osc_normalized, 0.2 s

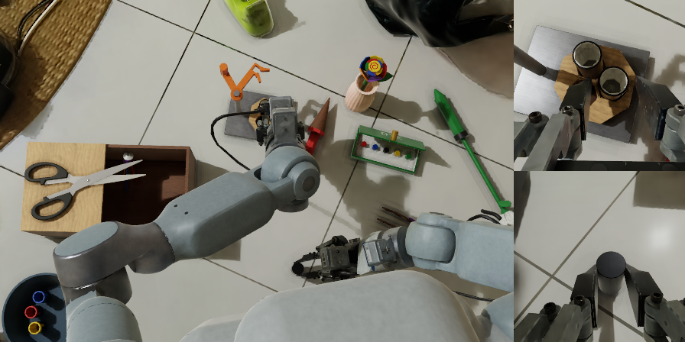R 140 -38 38, -1 76 -65, 100 0 -1, 24. L 453 -45 56, 56 -4 -83, -9 -100 -1, 37. Camera 115 53 1435, 16 -3 -99, -17 -99 0

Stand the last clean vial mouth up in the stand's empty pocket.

[0.001, 0.001, -0.005, 0.000, 0.000, 0.000, 1.00, 0.000, 0.004, -0.006, -0.003, -0.001, -0.002, 0.24]
